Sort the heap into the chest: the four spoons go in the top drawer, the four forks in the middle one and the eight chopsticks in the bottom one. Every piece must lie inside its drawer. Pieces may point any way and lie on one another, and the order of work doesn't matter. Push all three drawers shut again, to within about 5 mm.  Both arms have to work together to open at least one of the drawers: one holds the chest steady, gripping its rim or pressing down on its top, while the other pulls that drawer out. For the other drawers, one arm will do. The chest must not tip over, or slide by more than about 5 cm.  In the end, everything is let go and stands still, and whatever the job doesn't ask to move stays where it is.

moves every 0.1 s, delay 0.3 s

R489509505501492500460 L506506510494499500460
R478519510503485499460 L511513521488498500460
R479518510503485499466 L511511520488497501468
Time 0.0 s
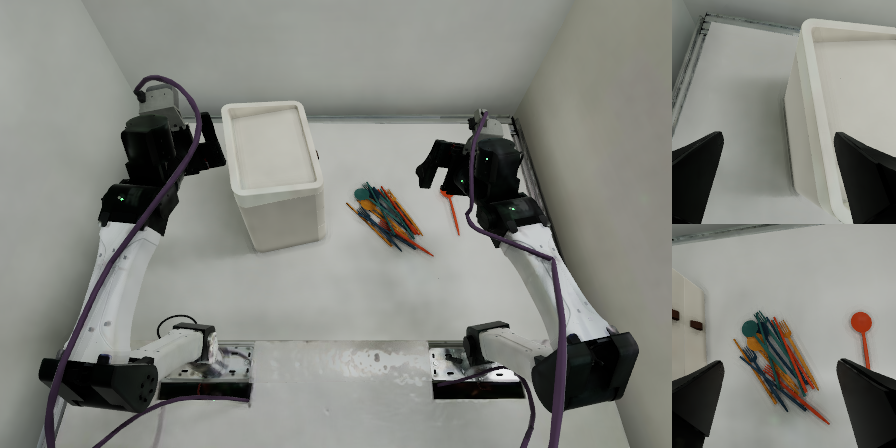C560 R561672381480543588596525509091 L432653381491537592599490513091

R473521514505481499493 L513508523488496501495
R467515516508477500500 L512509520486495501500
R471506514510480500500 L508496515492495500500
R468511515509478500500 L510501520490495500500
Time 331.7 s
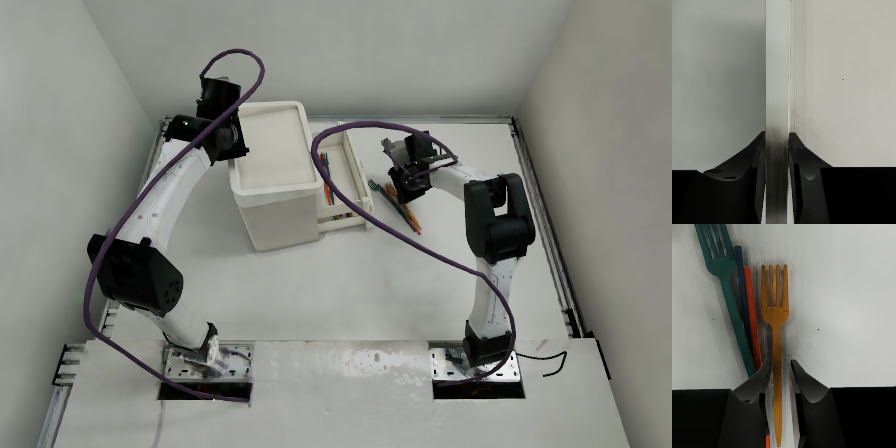C560 R551734404478588543588499548011 L443676398482570569597501524016

L501506501
L501506500
L500506501
R501487499 L500506501
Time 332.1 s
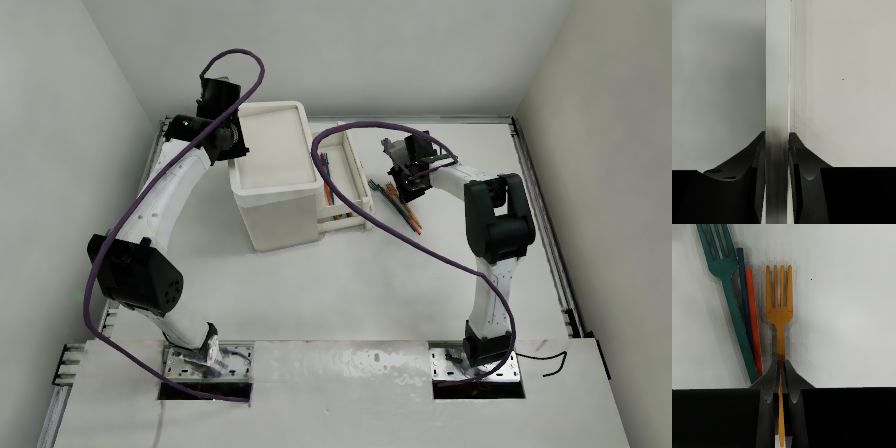C560 R551734404478588543588499548000 L443676398482570569597501524016

R500473499 L500506501
R500460499 L501506500
R500447501 L501506500
R499450504 L501506500
R499461503503500501500 L501506501
R500475501 L500506501
R501485499 L500506501
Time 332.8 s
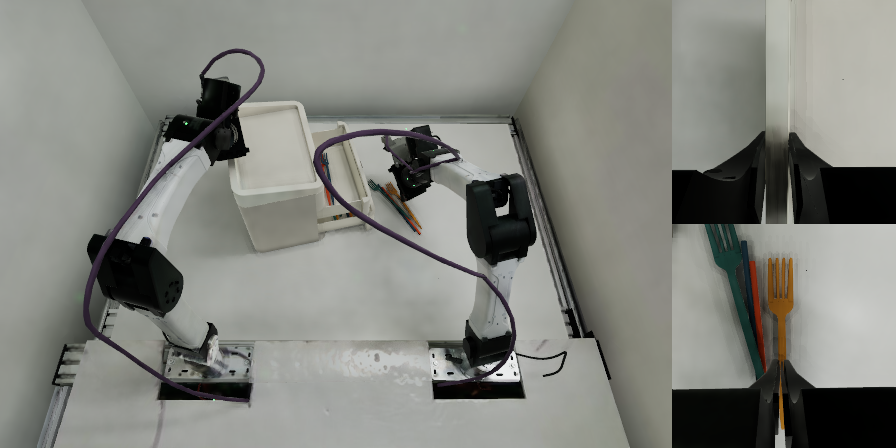C560 R551729403478589540588500548000 L443676398482570569597501524016

R500486501 L500506500
R500485504 L501506500
R499484505503500501500 L501506500
R499484505503500501500 L501506500
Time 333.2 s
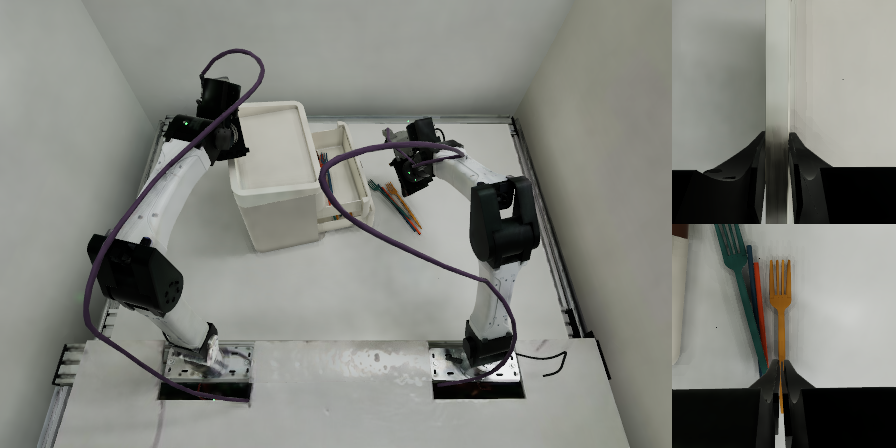C560 R551725403478589540588500548000 L443676398482570569597501524016

R499484506504500501500 L500507501
R499484506504500501500 L500506501
R499484506504500501500 L500506501
R499484506504500501500 L501506500
R499484506504500501500 L501506500
R499484506504500501500 L501506500
R499484506504500501500 L500506501
R499485505503500500500 L500506501
R500489504 L500506501
R500495501 L501506500
R500502498 L501506500
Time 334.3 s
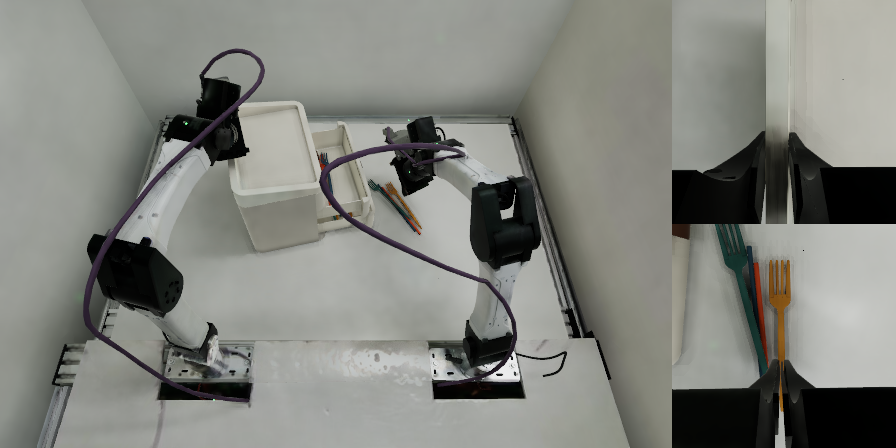C560 R551723403478589541588500548000 L443676398482570569597501524016

R501504497 L501506501
R500503498 L501506501
R500503498 L500506501
R500503498 L501506501
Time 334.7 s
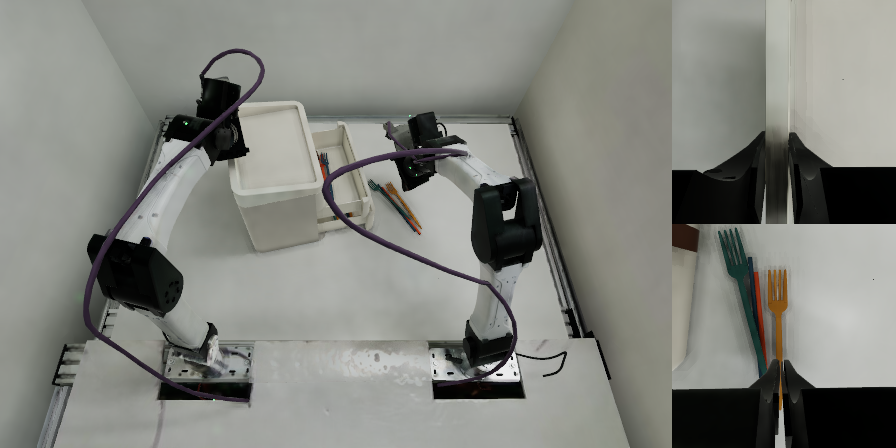C560 R551720404478588543588499548000 L443676398482570569597501524016

R500503498 L500506501
R500503498 L501506500
R505504489496500499516 L501506500
R508504482493500498516 L501506500
R511505477491500498515 L500506501
R509511480492500498500 L500506501
R506517484493500498500 L501506501
R503521487494500499500 L501506500
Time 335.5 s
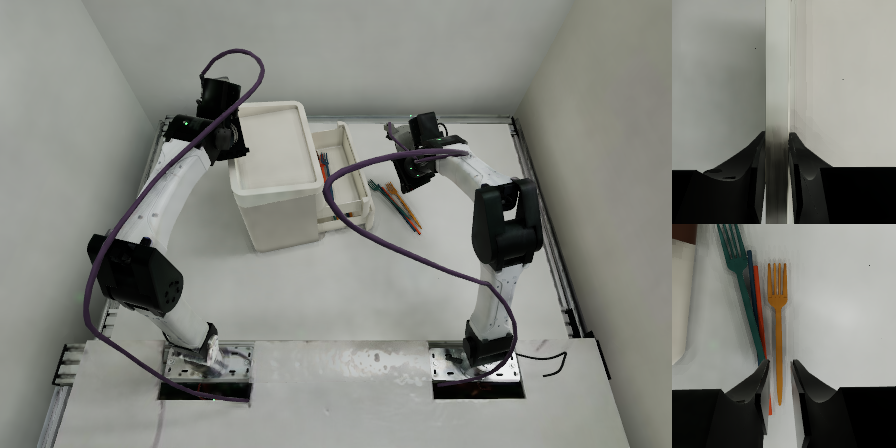C560 R552720403478589541588499548015 L443676398482570569597501524016

R502524488495500499500 L501506500
R501525490495499499500 L500506501
R501524493496500499500 L500506501
R500523495 L500506501
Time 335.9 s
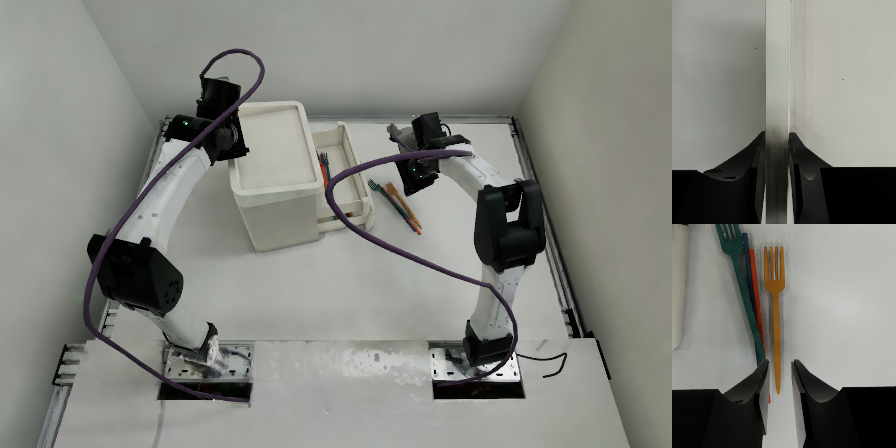C560 R554720401479590538588500547016 L443676398482570569597501524016

R500524495 L501506500
R500524494497500499500 L501506500
R500522494497500499500 L501506500
R500520495496500499500 L500506501
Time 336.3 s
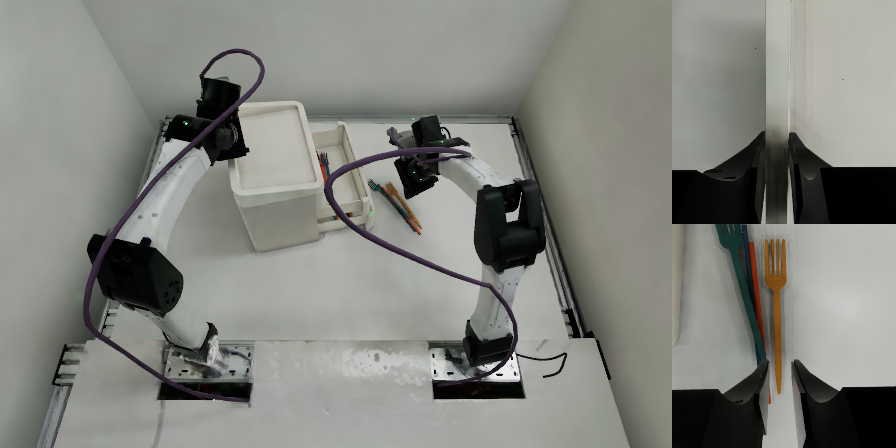C560 R554722400480590538588500548016 L443676398482570569597501524016

R500519495496500500500 L500506501
R500519494496500500500 L500506500
R500519494496500499500 L501506500
R500519495496500499500 L501506500
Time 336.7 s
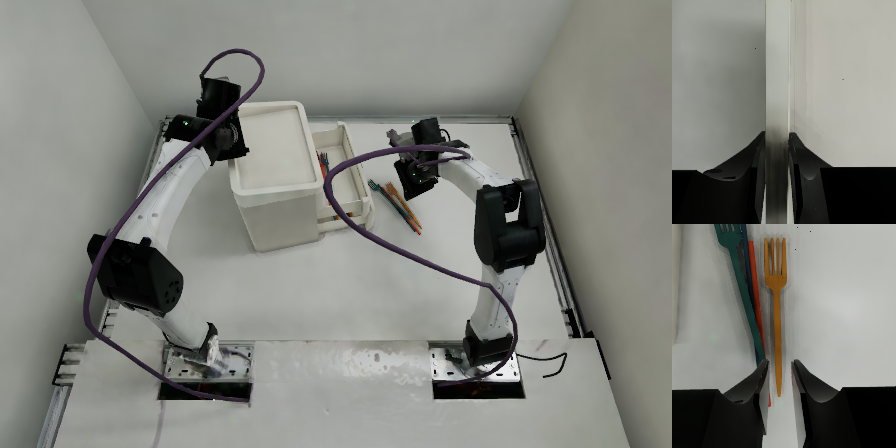C560 R554723400480590538588500548016 L443676398482570569597501524016

R500519494496500499500 L501506500
R500519494496500499500 L500506501
R500519494496500499500 L501506501
R500519494496500499500 L500506501
R500519494496500499500 L501506500
R500519494496500500500 L501506501
R500518494496500500500 L501506500
R500516495496500500500 L501506501
R500513497 L500507501
R500512497 L500506501
R500512497 L500506501
R500512497 L501506500
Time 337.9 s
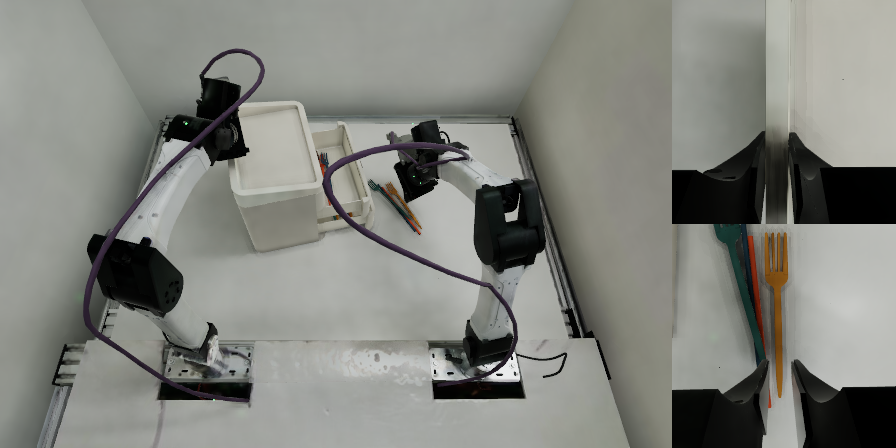C560 R554724399480591537588500548016 L443676398482570569597501524016

R499512497 L501506500
R500512497 L501506500
R500511497 L500507501
R500508497 L500506501
R499507498 L501506501
R499507498 L501507500
R499511497 L501506500
R499514496 L500506501
R499517496 L500507501
R499516495 L501506501
R499516497 L501506500
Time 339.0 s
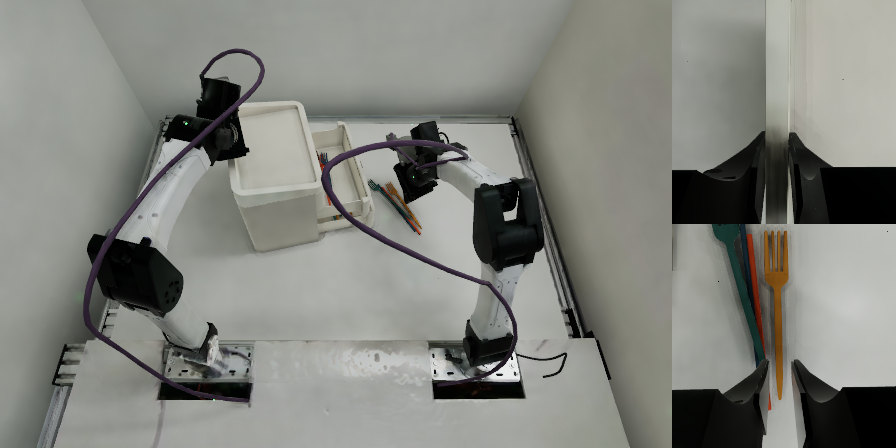C560 R554726399480591537588500548016 L443676398482570569597501524016

R498515498 L501506500
R499516499 L500506501
R499514498 L501506500
R499511498 L501506501
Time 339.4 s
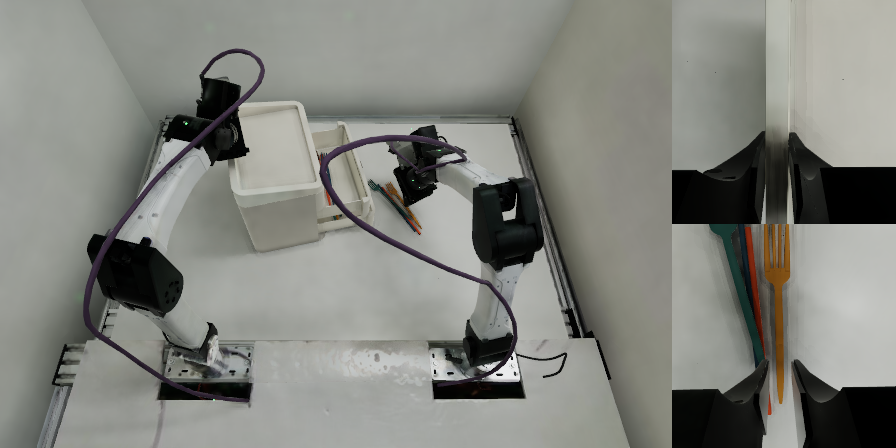C560 R554728398480591536588500548016 L443676398482570569597501524016

R499509498 L501506501
R499507498 L500506501
R499507497 L500506501
R500508497 L500506501
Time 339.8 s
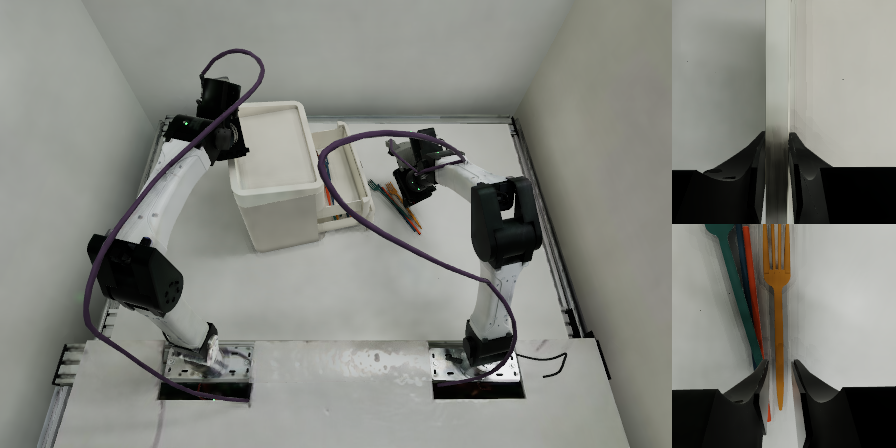C560 R554730398480591536588500548016 L443676398482570569597501524016

R500508497 L501506500
R500508497 L501506501
R499508496 L501506500
R499508496 L500506500
R500507496 L500506501
R500506497 L501507500
R499505498 L501506500
R499505498 L501506500
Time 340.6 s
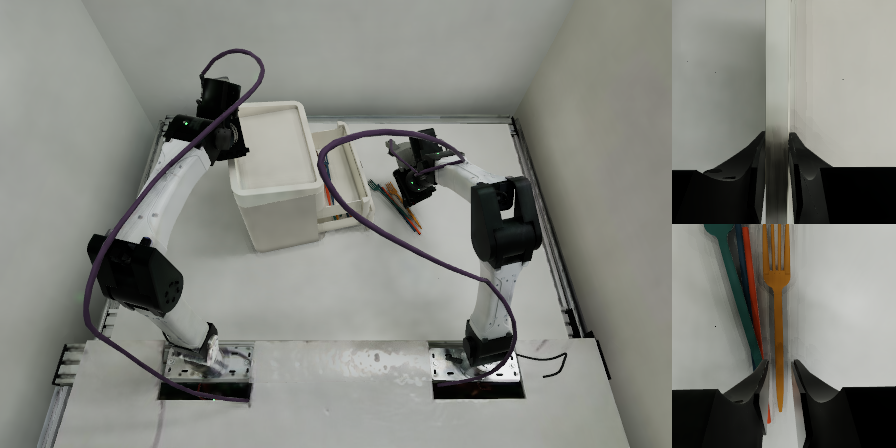C560 R554731398480591536588500548016 L443676398482570569597501524016

R499505498 L500506501
R499505498 L500506501
R499505498 L501506501
R499504498 L501506500
R500504498 L501506500
R499504498 L500506501
R499503498 L500506501
R499503498 L500506501
R500503498 L501506501
R499503498 L501506500
R499503498 L501506500
R499505498 L501506500
R499507498 L500506501
R499510498 L500506501
R499512499 L500506501
R499510499 L501506500
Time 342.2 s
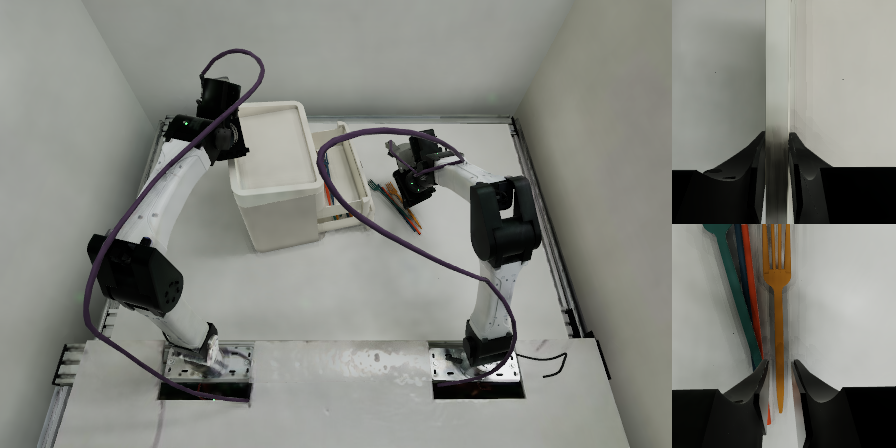C560 R554732398480591536588501548016 L443676398482570569597501524016

R498509500 L501506500
R498508500 L501506500
R498507500 L501506501
R499509499 L501506501
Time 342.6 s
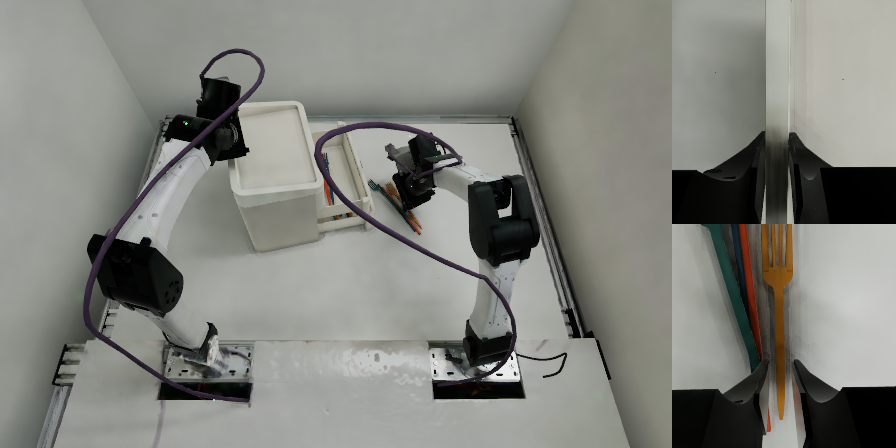C560 R554735398480592535588501548016 L443676398482570569597501524016

R499510499 L500506500
R498509500 L500506501
R500500500 L500506501
R500500500 L501506500
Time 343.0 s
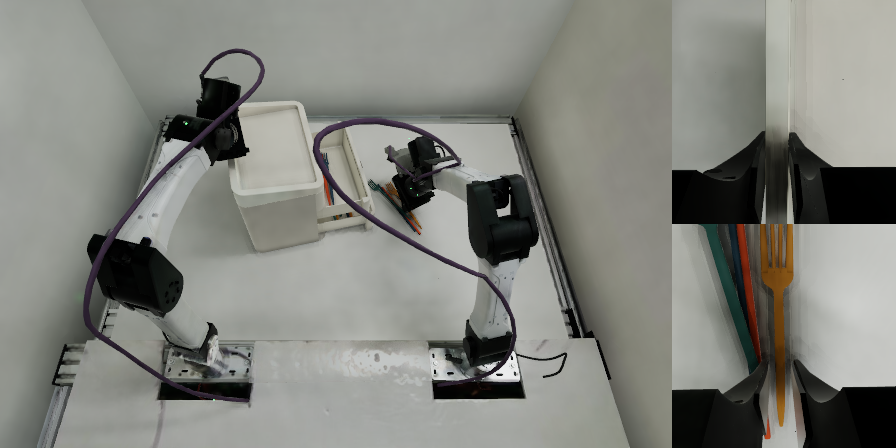C560 R554736398480591535588501548016 L443676398482570569597501524016

L501506500
L501506500
R500500499500500500484 L501506501
R500500499500500500484 L500506501
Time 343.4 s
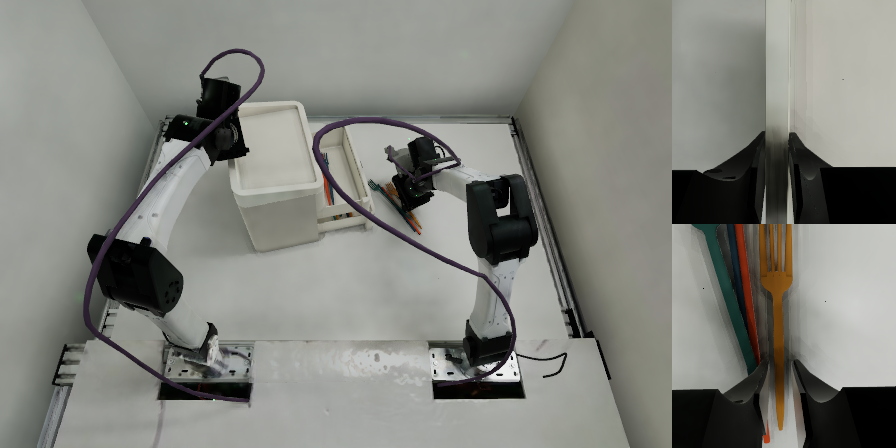C560 R554737398480591536588500548016 L443676398482570569597501524016

R500500499499500500491 L500506501
R500500499499500500494 L500506501
R500500499500500500494 L501506500
R500500499499500500494 L501506500
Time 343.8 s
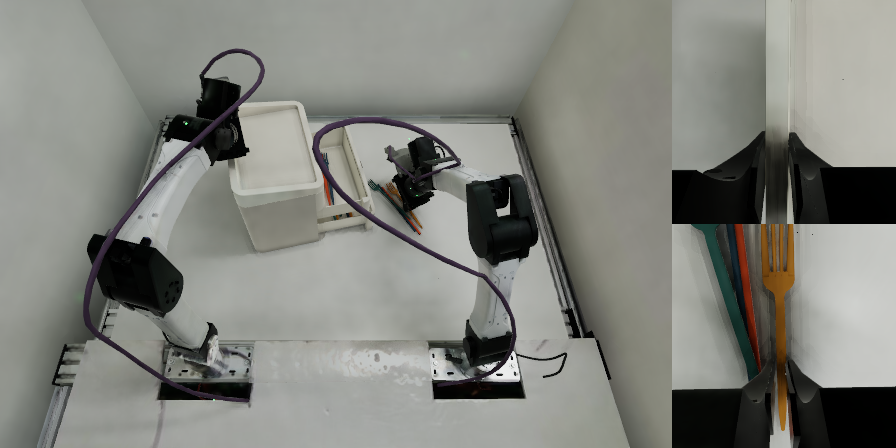C560 R554737398480591536588500548007 L443676398482570569597501524016

R500489499 L501506500
R500478499 L501506500
R500468499 L501506501
R499458501 L500506500
R499451502 L500506500
R499446502503500501494 L500506501
R500454500503500501494 L501506500
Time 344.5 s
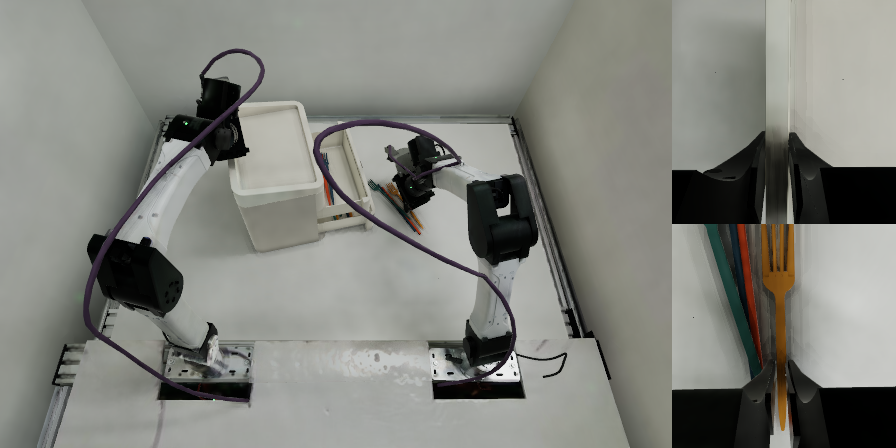C560 R554735398481592534588501548007 L443676398482570569597501524016

R500463500503500501494 L501506500
R500474499 L501506500
R499480499 L500506501
R499480501503500501494 L500507501
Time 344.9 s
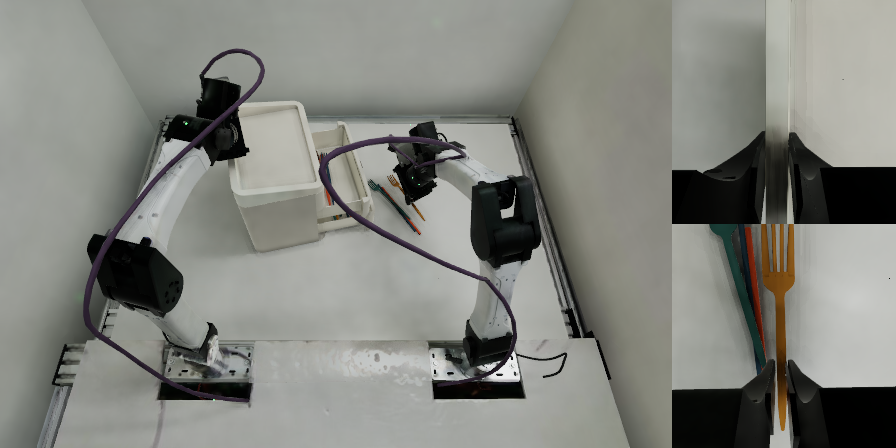C560 R554727398481592533588501548007 L443676398482570569597501524016

R499480503504500501494 L500506501
R499479504504500501494 L501506500
R499479504504500501494 L501506500
R499479504504500501494 L501506500
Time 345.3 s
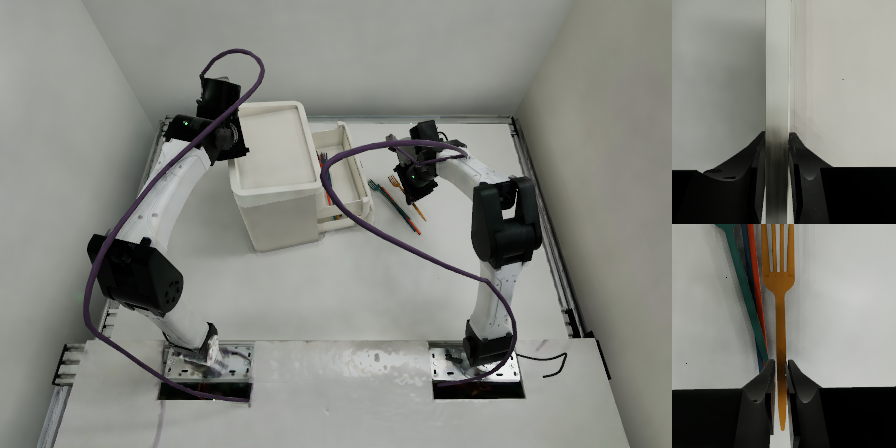C560 R554726397481593532588502547007 L443676398482570569597501524016

R499479504505500501494 L500506501
R499479504505500501494 L500506501
R499480504505500501494 L501506501
R499482504504500501494 L501506500
R499484504504500501494 L501506500
R499484504503500501494 L500506500
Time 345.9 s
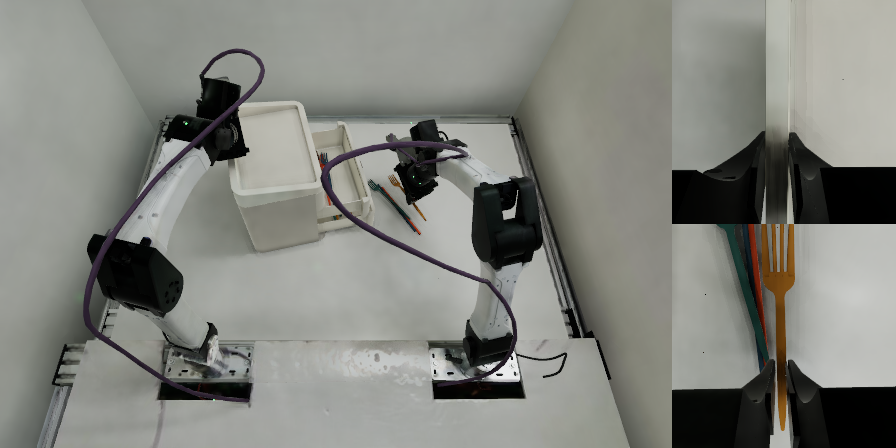C560 R554725397481593532588501547007 L443676398482570569597501524016

R499485504503500501494 L501506500
R499484504504500501494 L501507501
R499486503503500501494 L501506501
R499486502503500501494 L500506501
R499486503503500501494 L500506501
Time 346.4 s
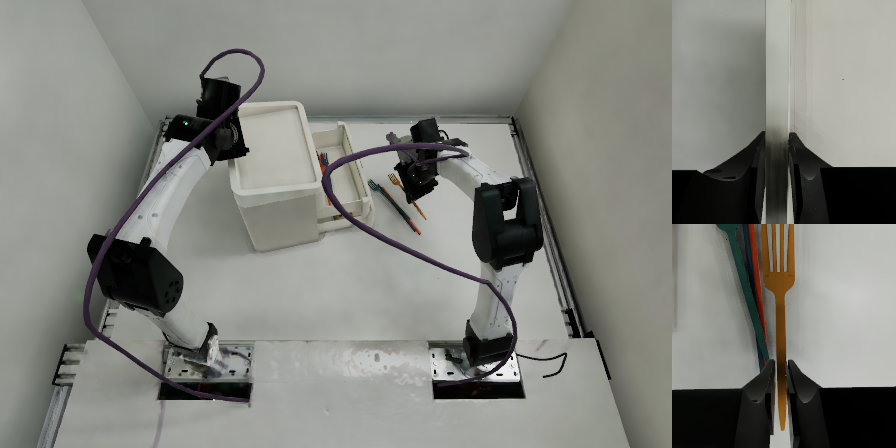C560 R554724398481592533588501548007 L443676398482570569597501524016

R499486502503500501494 L500506501
R499486502503500501494 L501506500
R499486502503500501494 L501506500
R499486503503500501494 L501506500
R499486502503500501494 L500506501
R499487503503500501494 L500506501
R499488503503500501494 L500506501
R499489503503500501494 L501506500
R498489503 L501506500
R485473510501504507494 L501506500
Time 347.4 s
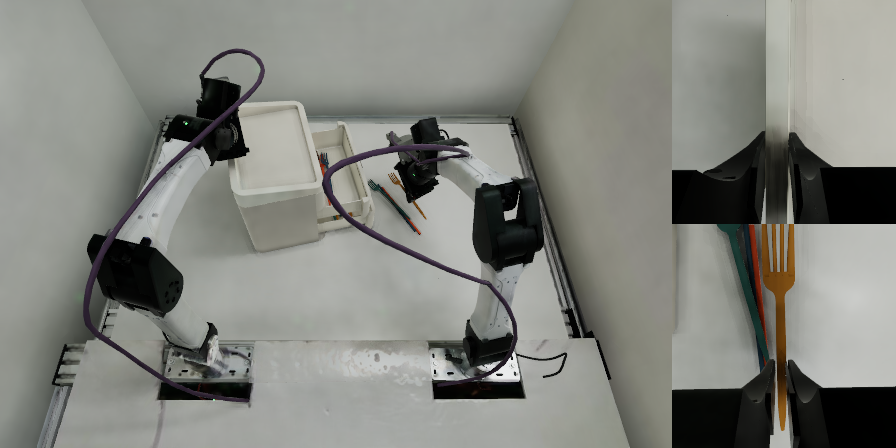C560 R554724398481592533588501548007 L443676398482570569597501524016

R471457517500508514494 L501506501
R460443524499511519494 L501506501
R452447523495512523494 L500506500
R449462513489512524494 L500506501
R448471507484512524494 L501506501
R445475502484512523494 L501506500
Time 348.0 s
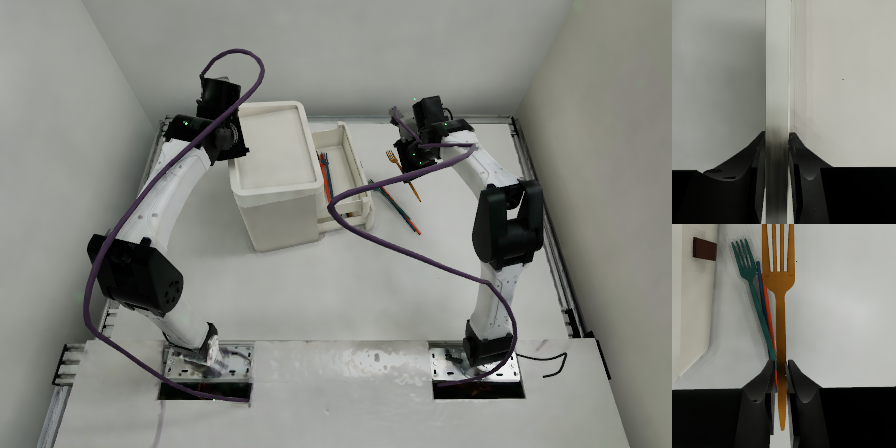C560 R549707406474587542591507542007 L443676398482570569597501524016

R441473501485511522494 L501506500
R440484493487508517494 L500506501
R441494488488506513494 L500506501
R448505485489504508494 L501507500
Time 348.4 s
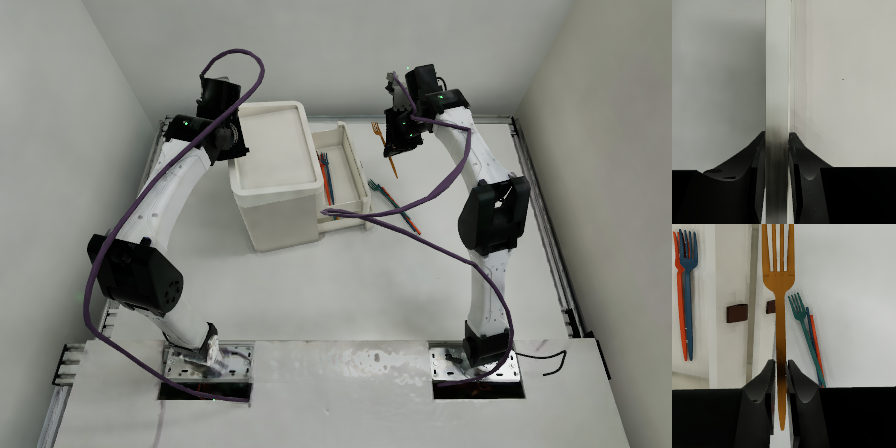C560 R535693414461581543591528531007 L443676398482570569597501524016

R451512485491503505494 L501506500
R452514488494503503494 L501506500
R458516490495503502494 L500506501
R462525494497503501494 L501506501
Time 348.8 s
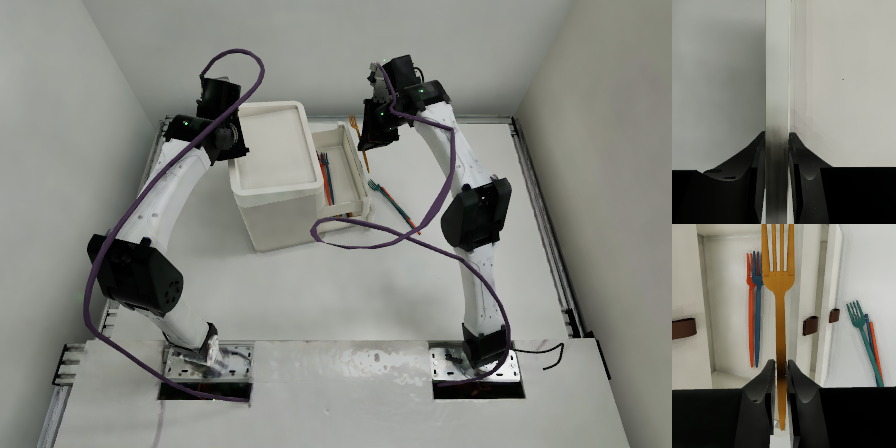C560 R518688412453579540588540525007 L443676398482570569597501524016

R467534498499503501494 L500506501
R476534503500503500494 L501506500
R482535503 L500506500
R483522507504503502494 L501506500
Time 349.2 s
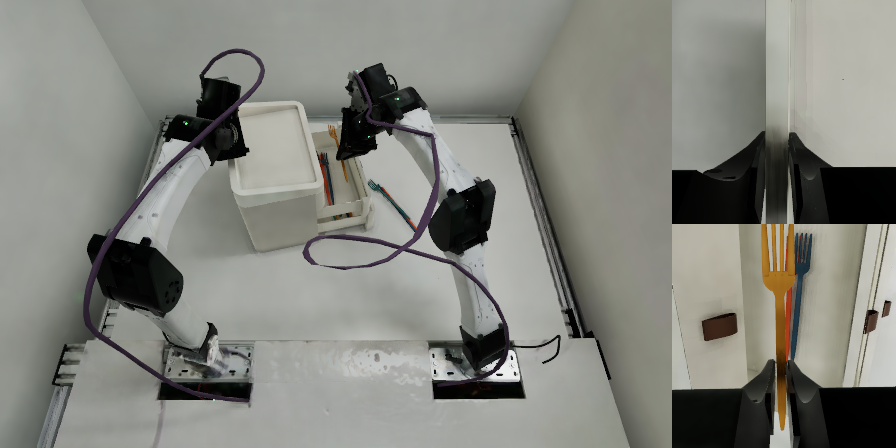C560 R506691407451580536587543523007 L443676398482570569597501524016

R485522508504502503494 L500506501
R487517505504502502494 L501506500
R488509506505501503494 L501506501
R489506506505501503494 L501506500
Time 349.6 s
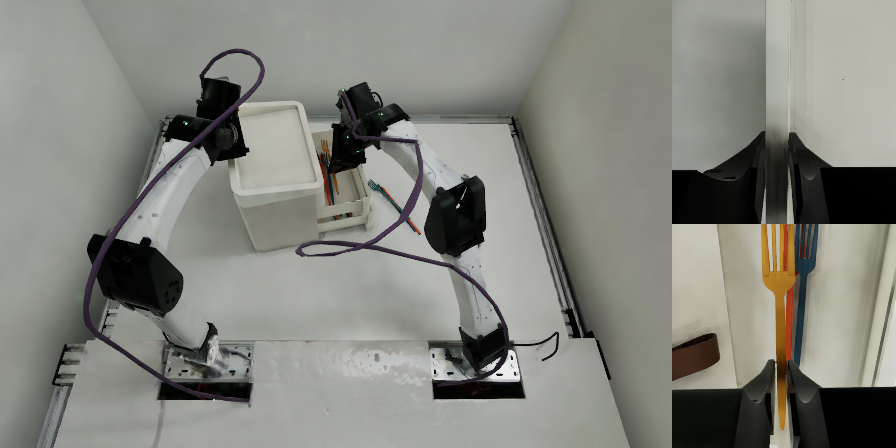C560 R501703405453582533588542520007 L443676398482570569597501524016

R491504504504501503494 L500506501
R492504503504501502494 L500506501
R493503502504501502494 L500506501
R493503502503501502494 L501506500
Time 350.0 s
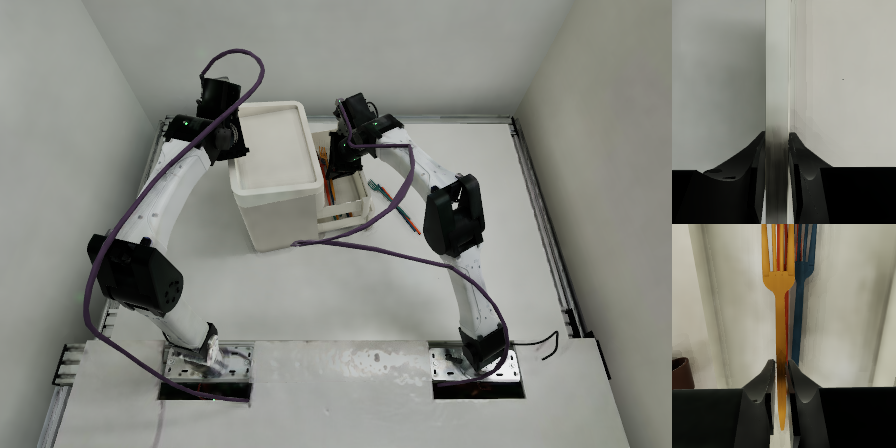C560 R500709406453581534588542520007 L443676398482570569597501524016

R493502502503500502494 L501506500
R493497502504500502494 L501506500
R494497502503500502514 L500506500
R495498500503500501511 L500506501
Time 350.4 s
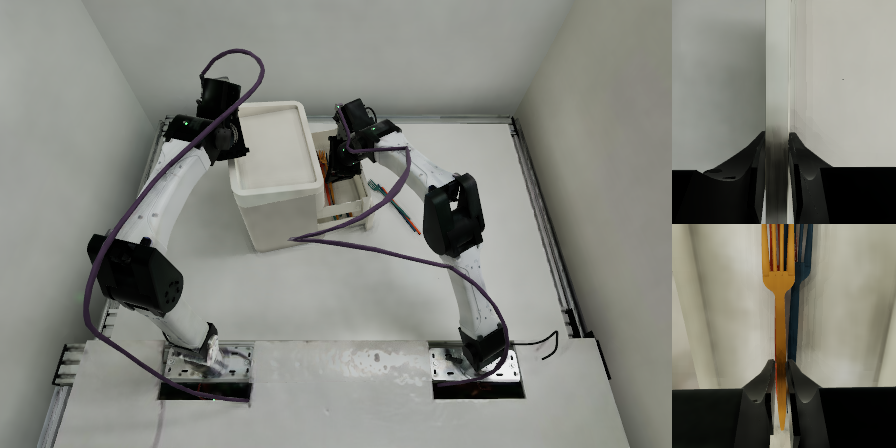C560 R499712406453581534588542520007 L443676398482570569597501524016

R495496500503500501510 L501506501
R495496500 L501506500
R495496500 L501506500
R496495500 L500506501
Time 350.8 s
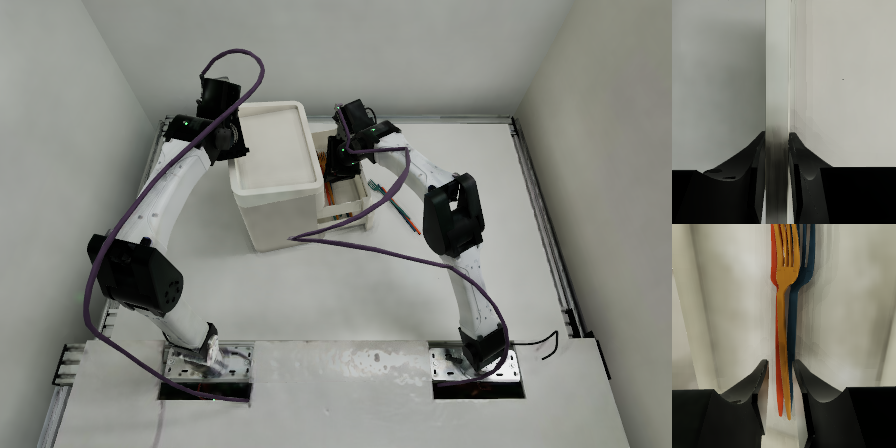C560 R499713406453581535588543520017 L443676398482570569597501524016

R496495500 L500506501
R496495500 L501506500
R496495500 L501506500
R496495500 L501506500
R496496500 L500506501
R496496500 L501506501
R496495500 L501506500
R496494500 L501506500
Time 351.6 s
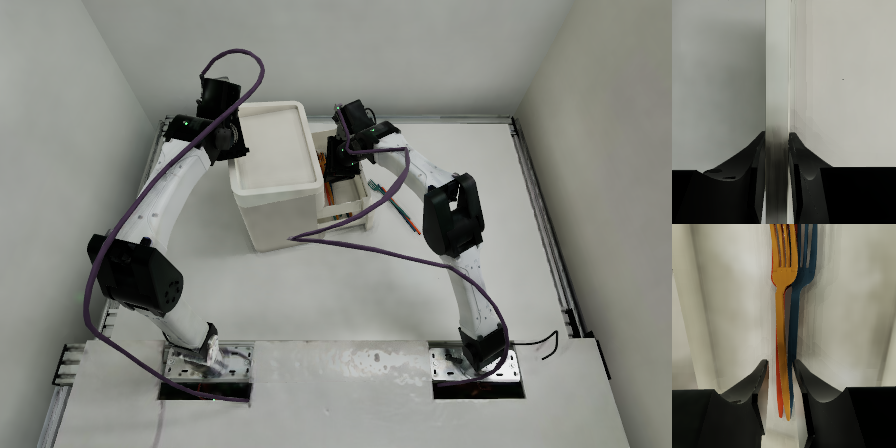C560 R499713406453581535588543520017 L443676398482570569597501524016

R497494500 L500506501
R497494500 L500506501
R497494500 L500506501
R497494500 L501506500
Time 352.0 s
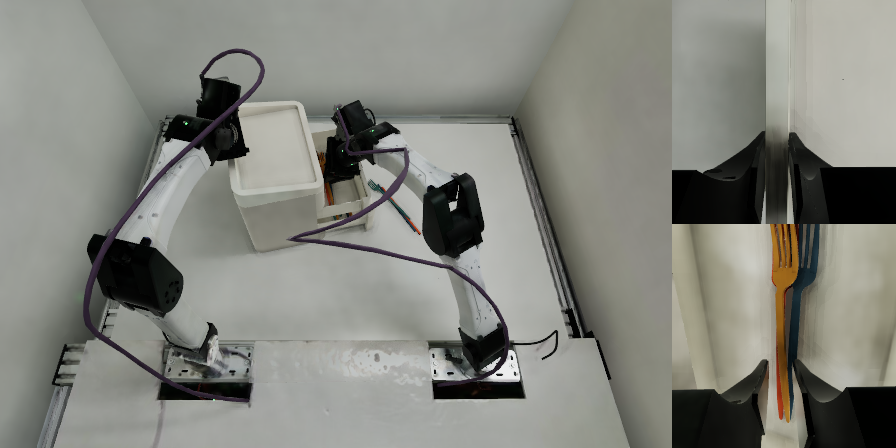C560 R499713406453581536588543521017 L443676398482570569597501524016

R497494500 L501506500
R497494500 L501506500
R497494500 L500506501
R497494500 L500506501
R498494500 L500506501
R498494500 L501507500
R498494500 L501506500
